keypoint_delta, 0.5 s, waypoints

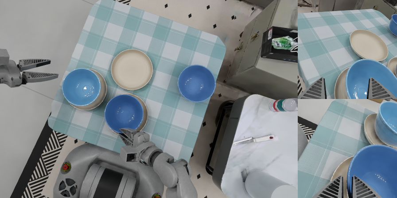R -106 892 -69, -58 75 32, 11 -31 94, 14. L -387 801 191, 70 67 25, 56 -30 -77, 70. Camera 976, 1 100 9, 100 -1 0

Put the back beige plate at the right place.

R522443504503511477504494522 L500500500502499496497502503
